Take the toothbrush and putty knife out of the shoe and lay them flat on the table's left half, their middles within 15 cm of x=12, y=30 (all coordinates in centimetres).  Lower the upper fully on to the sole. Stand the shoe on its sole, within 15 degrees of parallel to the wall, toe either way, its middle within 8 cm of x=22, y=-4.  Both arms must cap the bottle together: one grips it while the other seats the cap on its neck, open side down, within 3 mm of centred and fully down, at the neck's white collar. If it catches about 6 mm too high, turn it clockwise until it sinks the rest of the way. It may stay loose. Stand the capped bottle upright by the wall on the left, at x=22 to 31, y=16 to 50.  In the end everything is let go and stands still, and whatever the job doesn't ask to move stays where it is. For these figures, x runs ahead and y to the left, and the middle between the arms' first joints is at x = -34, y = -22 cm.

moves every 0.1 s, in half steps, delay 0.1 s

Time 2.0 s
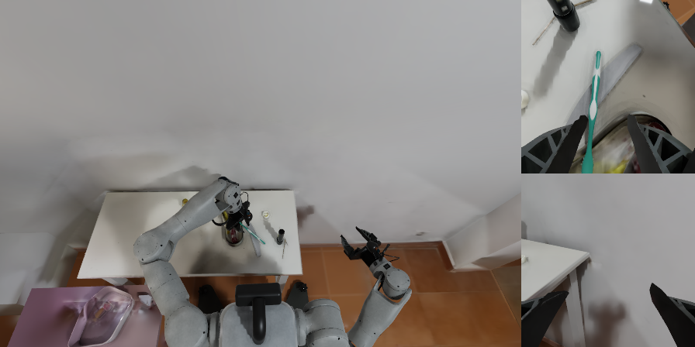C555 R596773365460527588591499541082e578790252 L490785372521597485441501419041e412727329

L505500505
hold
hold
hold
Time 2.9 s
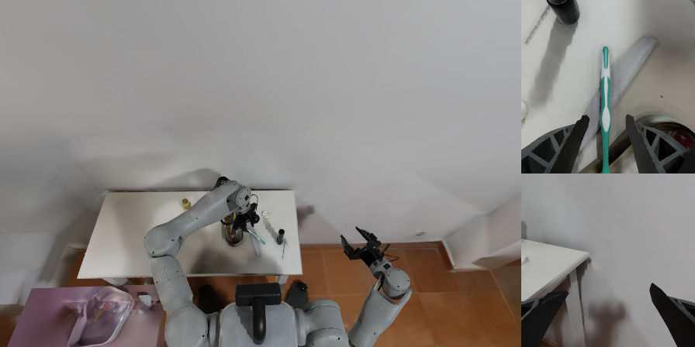C555 R596773365460527588591499541082e578790252 L492795373521597485440501420040e418726332

L501544494500500502489
L505520497500500500464
L503510497500500500470
L502504499500500500483e504484501
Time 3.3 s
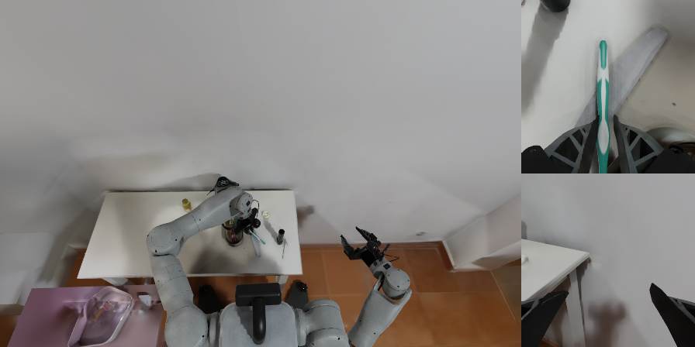C555 R596773365460527588591499541082e578790252 L492800372520597486440500420010e419726332

L500502500500500500491e504484501
L498502501500502502491
L500502500500500500491
hold
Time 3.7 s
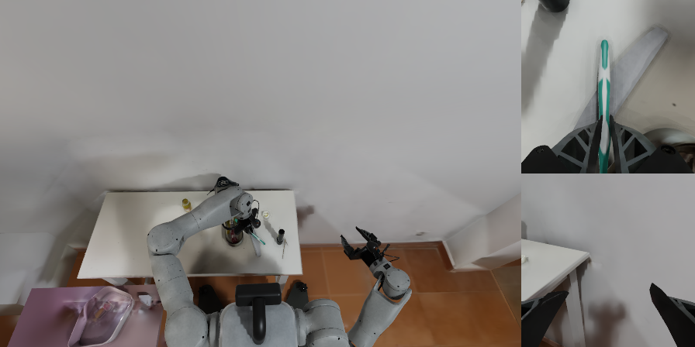C555 R596773365460527588591499541082e578790252 L493800372520597485440500420010e419724333

hold
hold
hold
hold
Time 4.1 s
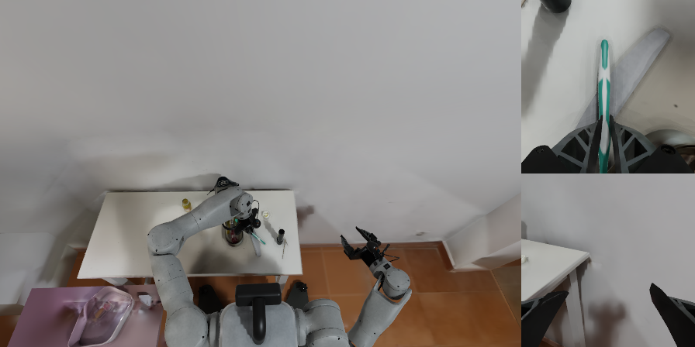C555 R596773365460527588591499541082e578790252 L493800372520597486441500420010e419724332

hold
L502482499
L505466495
L525424489
L541394483e518436500
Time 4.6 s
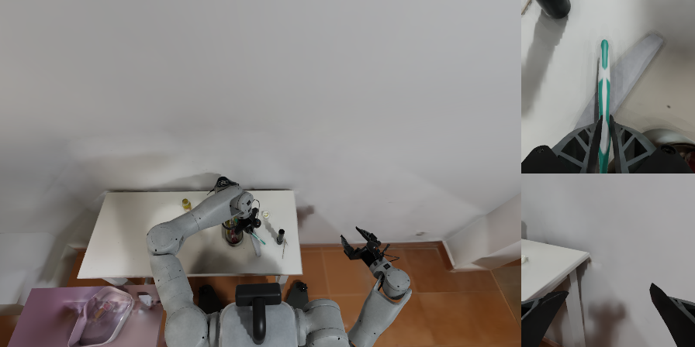C555 R596773365460527588591499541082e578790252 L494794370519597484441498419010e419720332

L521380480504492499491e497426487
L484382482504482499491
L424424493503470497491
L383466501503460495491
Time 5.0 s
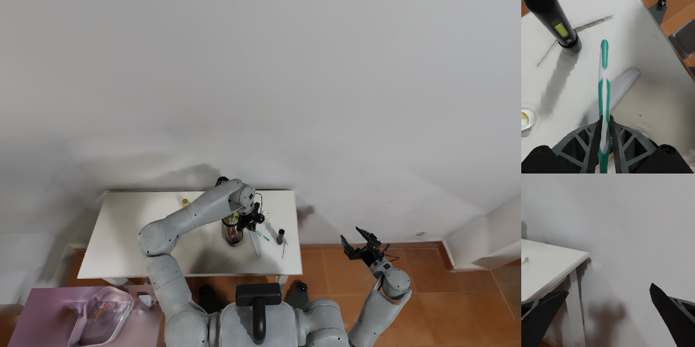C555 R596773365460527588591499541082e578790252 L491774366522597488451500413010e413712326

L358494502503452495491
L356498499503452495491e397506402
L356498501501454496491e411510399
L356496501501454496491
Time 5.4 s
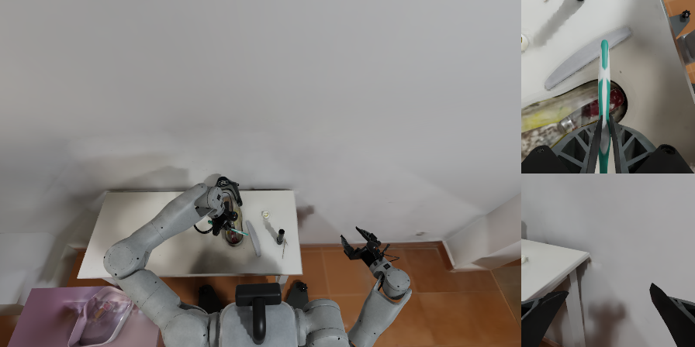C555 R596773365460527588591499541082e578790252 L463774366527596497481502402010e394713309

L356498501503454495491
L356500499503452495491
L356500501501452494491
L358498502501454494491
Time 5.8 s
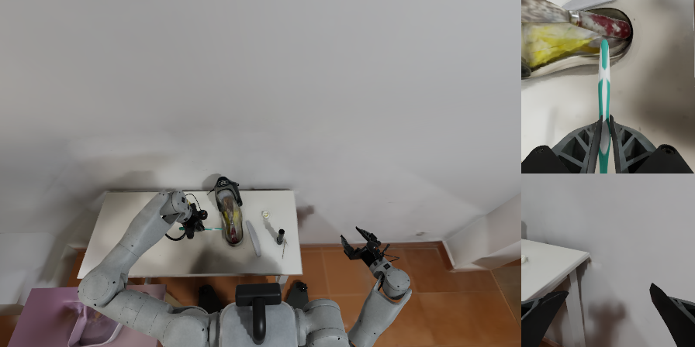C555 R596773365460527588591499541082e578790252 L435775366529595507514503401010e382718291

L355500503503452497491
L358502502503452497491
L360512502501454494491
L362520503501454494491
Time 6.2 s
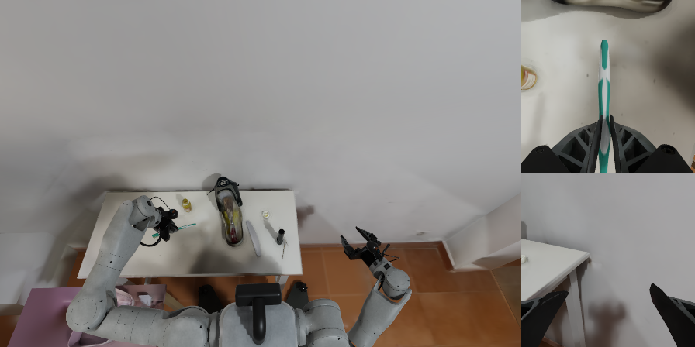C555 R596773365460527588591499541082e578790252 L406776367528594517544503410010e378723278

L365532506501456496491
L370542505501458496491
L376552504501460496491
L378558504501460496491
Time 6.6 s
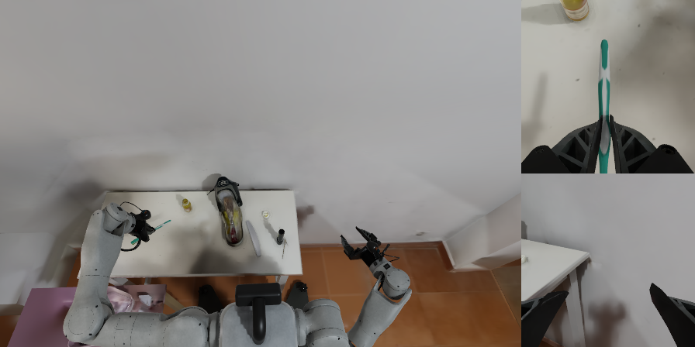C555 R596773365460527588591499541082e578790252 L380784368524593526569502427010e378725274

L380562505499462496491
L382564505499462498491
L400556506498468500491
L419550502499474498491
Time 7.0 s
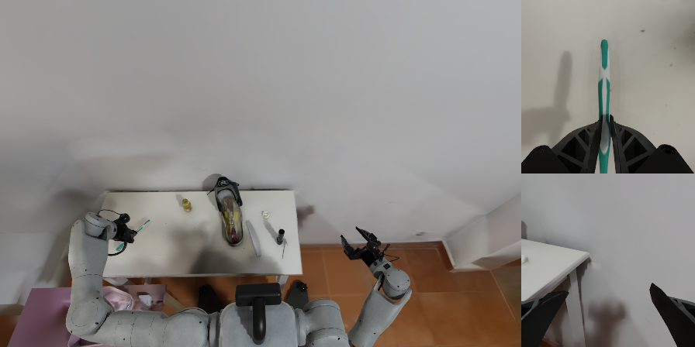C555 R596773365460527588591499541082e578790252 L357796370519593532585501447010e378726277

L456538502500486498491e503516521
L482532498e502516511
L499520498
L497508497
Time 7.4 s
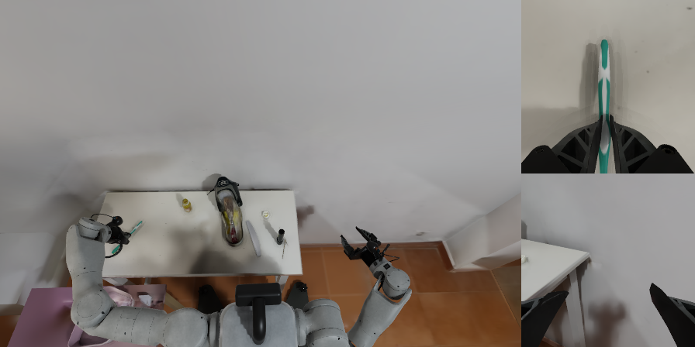C555 R596773365460527588591499541082e578790252 L352802369518593533588500453010e378727280

L501498504
L501498504
L499496504
L501496504
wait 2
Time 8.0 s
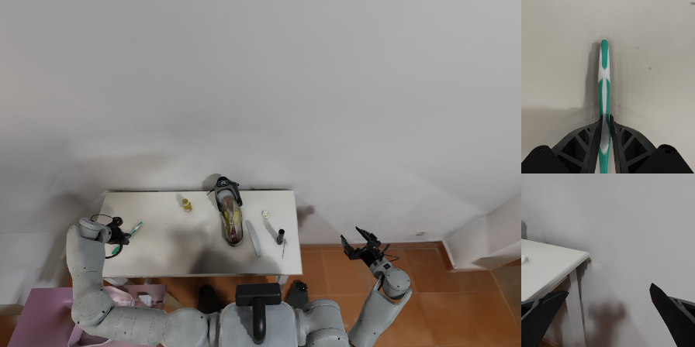C555 R596773365460527588591499541082e579790252 L352802370518593533588500453010e379728280

hold
R486502505498494500500 L500500500500500500517
R475506511497488497500 L500500500498500500517
R441514523493476494500 L500488500500500500521
R417520532490464491500e558470516 L500476500500500500510
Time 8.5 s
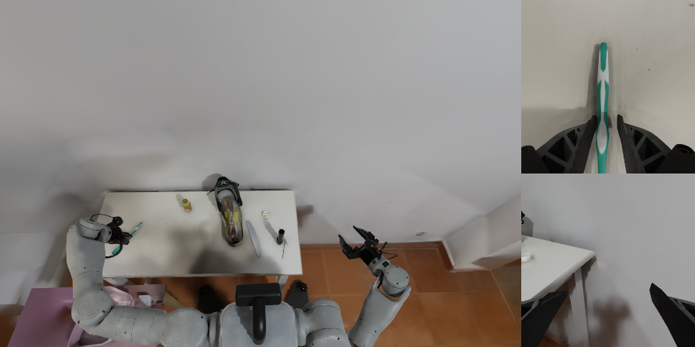C555 R590774367454530583587499549082e583788254 L352802370518593533588500453028e379727280

R394524539488454489500e577458532 L515462508505502497508
R388530542484450488500 L528456519510506494500
R381530544486448489500 L552454531517512488508
R380526546490448491500 L572454542523518481506
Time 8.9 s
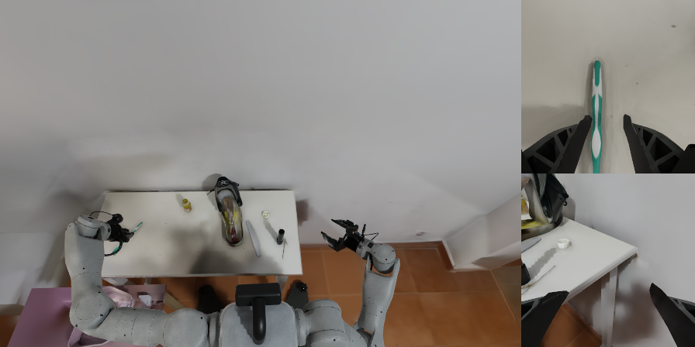C555 R568779375432542560565498576082e596780265 L358794373524589538586499449038e378727279

R380526546491448494493e551446606 L585464549526520477510
R382524547493448494493e536446617 L593474552526522477508
R387528546497450495488 L597492551526524477511
R382524547499450498491 L599502552526522475507
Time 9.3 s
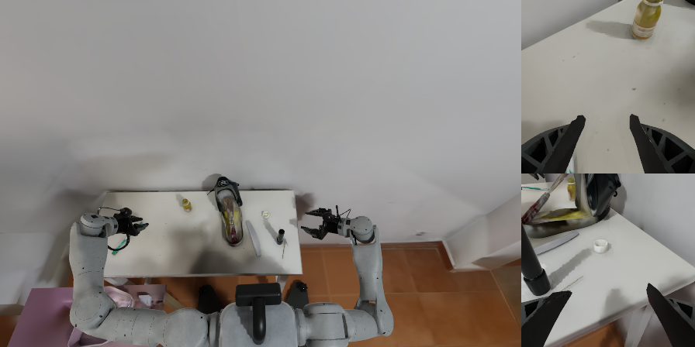C555 R544784384416546530533500594072e600772288 L376787385545574550576497435051e379728281

R382522548500450498487 L594514546524522477509
R383518551500448500491e429464648 L590522544523522479506
R393516547500454500489e423448636 L581524541521518480508e513536542
R406516544500460498493 L574526536517516481505e515540542
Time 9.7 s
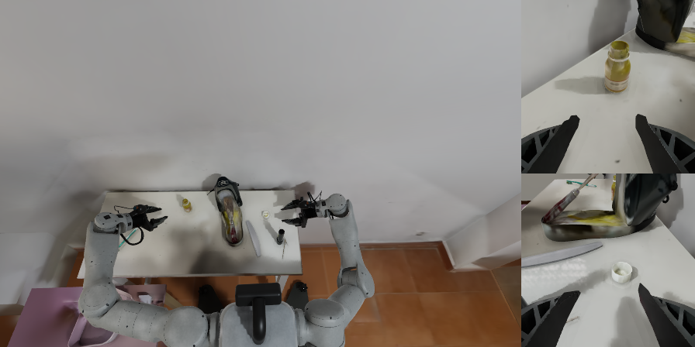C555 R521789393412547498498500600057e589766314 L395788395563556554565500424061e380731287

R435512530500472500494 L554524523511512486505
R464510522499482498500 L538522515506508491500
R489508512499492496500 L517508508505504495500
R499506504 L506504501
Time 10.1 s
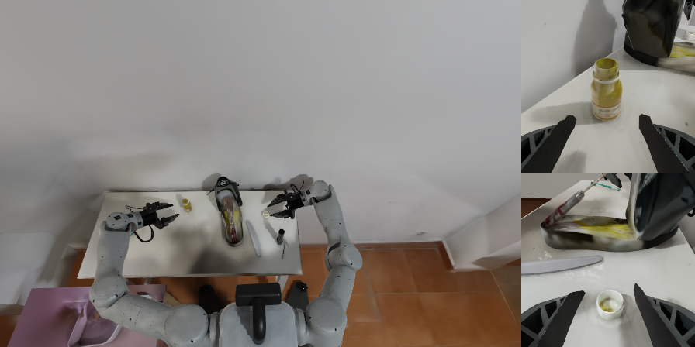C555 R511791397413546485482500598052e580756329 L403791399571547553560500420065e382736293

hold
hold
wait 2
R492512500 L508506508
R482524498 L519514515
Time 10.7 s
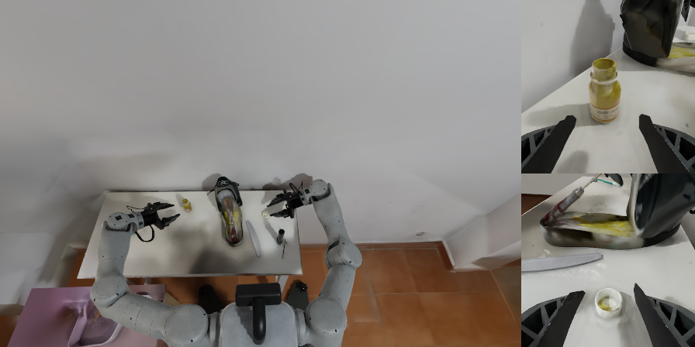C555 R511792398413547485483500599052e579755329 L403791399570546554560501420065e383736294

R479536495 L541524526
R481540494 L552532533
R486538497500500500494 L552532531498502500492
R488534497500500500494e495496503 L544530525498502500492
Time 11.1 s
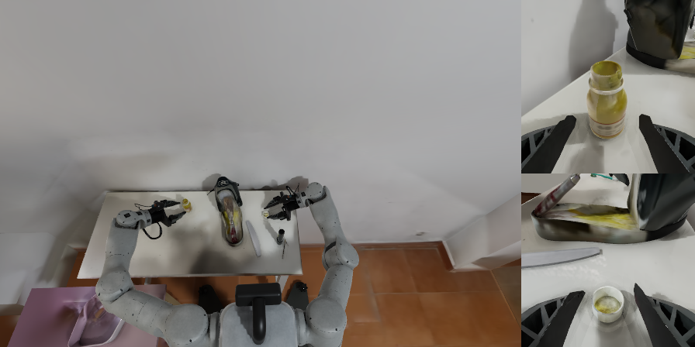C555 R507798397413547485483499598050e577757330 L412796405571546554560501420063e385738298

R494524499498500500495e501490504 L523520516498500501492
R502516499 L513512507
R502504500500500500460 L503506503500500500460
R498500500501500502460 L504504501500500500460
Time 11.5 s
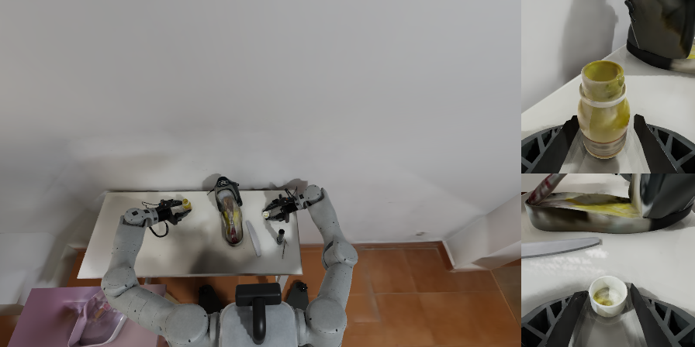C555 R506802397413547485483500599032e576756330 L415798407571547553560500420043e387740300

R498500500500500502468 L502504500500500500460
R500500500500500500470 L502502499500500500460
R500500500500500500470 L502502499500500500460
R500500500500500500470 L502504499498500500460
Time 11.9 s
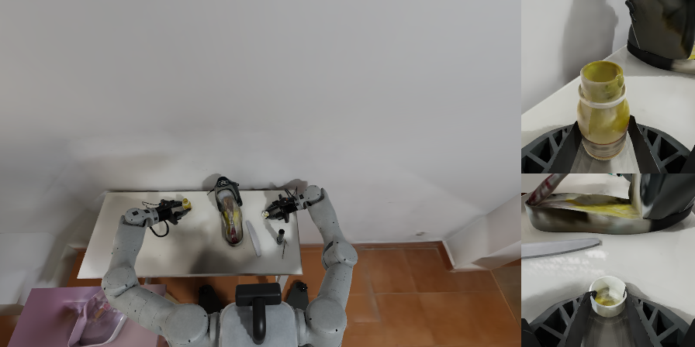C555 R506802397413547485483500599030e577756330 L415798408570546554561501420042e386739300

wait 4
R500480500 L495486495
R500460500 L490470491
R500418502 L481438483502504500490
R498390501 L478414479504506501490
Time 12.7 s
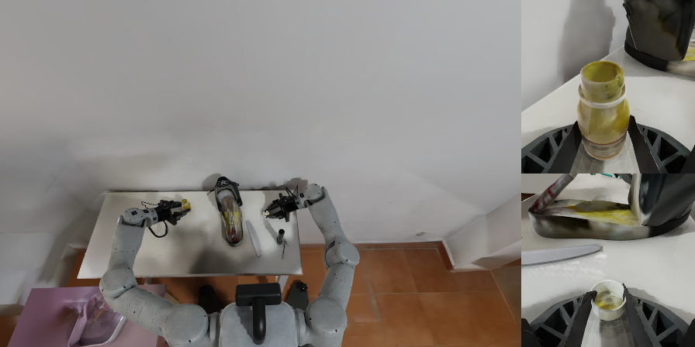C555 R506795396413547485484502599015e580754329 L414794405571548551559498419042e385737298

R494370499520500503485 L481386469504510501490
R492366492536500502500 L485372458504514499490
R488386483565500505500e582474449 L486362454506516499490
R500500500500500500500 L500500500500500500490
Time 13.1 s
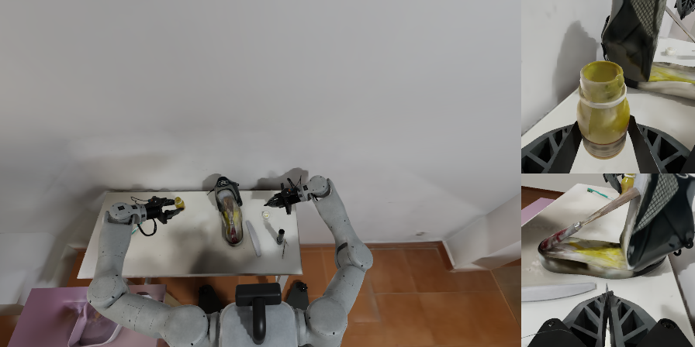C555 R505769397412547500486475596000e588749326 L411773395576548544551498414042e382732293

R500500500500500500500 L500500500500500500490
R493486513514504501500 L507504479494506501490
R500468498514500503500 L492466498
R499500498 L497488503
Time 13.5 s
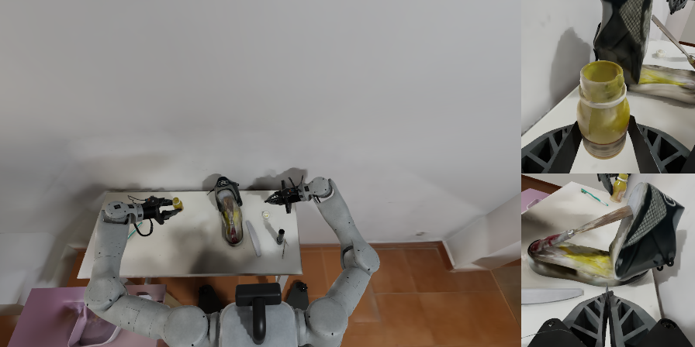C555 R505769397412547500486475596000e592747324 L411774395576549543551497414042e382731291

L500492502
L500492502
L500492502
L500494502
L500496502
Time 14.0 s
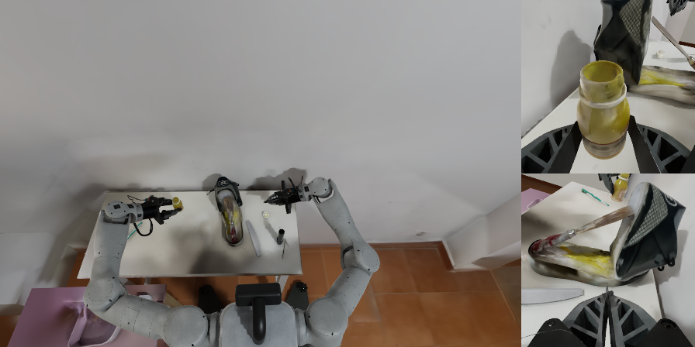C555 R505769397412547500486475596000e592747324 L411774395576548543551497414042e381731291

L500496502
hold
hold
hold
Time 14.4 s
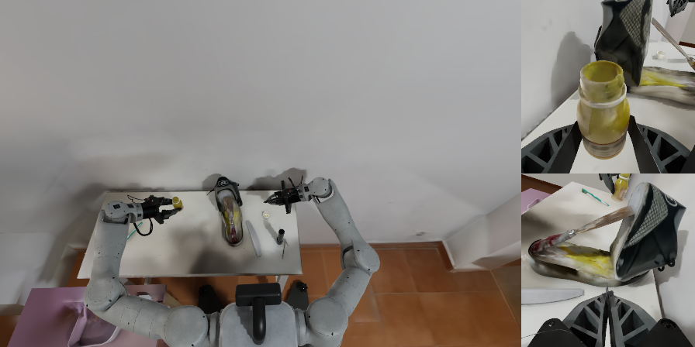C555 R505769397412547500486475596000e592748324 L411773395576548544551498414042e381731291

hold
R502506499493502503500
R504512499486504507500
R513536499471512512514
R521554499459516517508
R529584499469512503536
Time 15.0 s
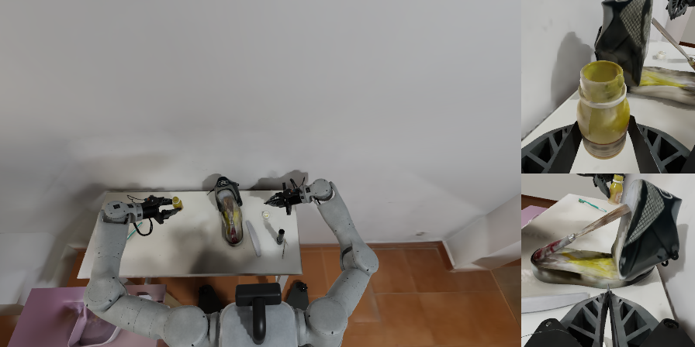C555 R507775397408538498494492600008e591751323 L411773395576548544551498414042e381731291

R531602499483506486530
R519578498493502484533
R513552499499500487517
R506524499499500494508
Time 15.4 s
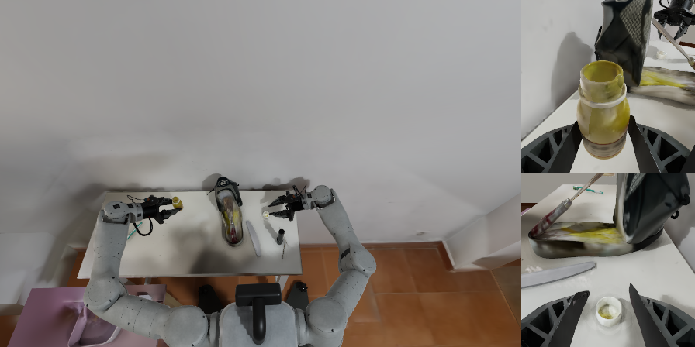C555 R511790397411546497496499600050e591754322 L411773395576548544551498414042e381731291

R502510499
hold
hold
R488518499
R476534498
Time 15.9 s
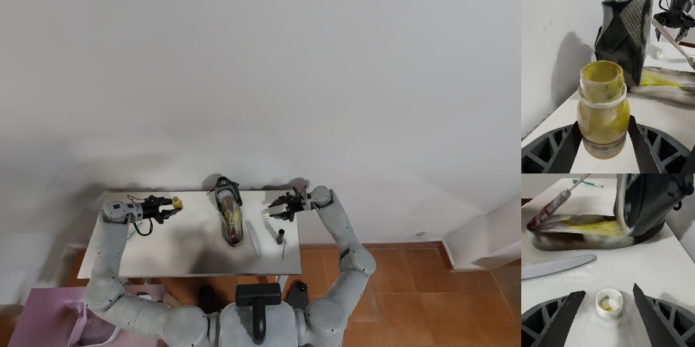C555 R511792397411546498497500600051e590755323 L411773395576548544551498414042e381731291

R472552496500498498495
R478556497500500498495
R488540499498500500495
R498522500
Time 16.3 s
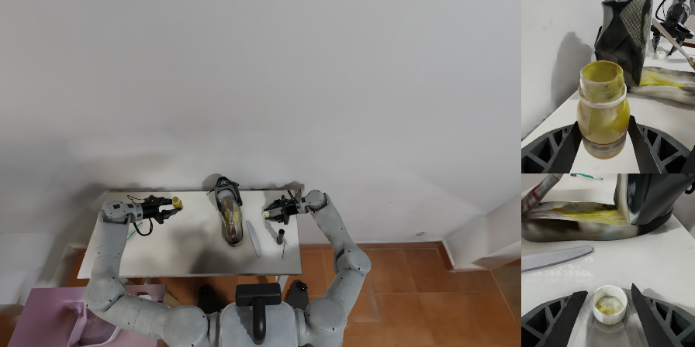C555 R506801396411546497496500600046e587757323 L411773395576548544551498414042e381731291

R502510500500500498460
R502506499500500498460
R500504498500500500468
R502504499500500500470
